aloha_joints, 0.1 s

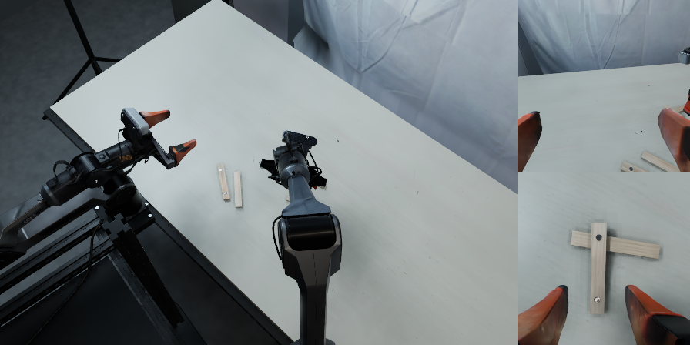R joints 48 118 -82 -12 41 33, 333 22 69, 32 13 -94, 38 -92 0, 45. L joints -2 1 0 0 14 0, 181 272 202, 98 -14 -17, -15 -99 -2, 100. Camera -161 -305 1074, 38 35 -86, 68 -73 0
[-0.034, 0.024, -0.001, 0.003, 0.246, -0.005, 1.00, 0.843, 2.061, -1.429, -0.203, 0.723, 0.580, 0.45]

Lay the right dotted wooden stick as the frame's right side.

[-0.034, 0.024, -0.001, 0.003, 0.246, -0.005, 1.00, 0.839, 2.086, -1.445, -0.194, 0.734, 0.573, 0.46]
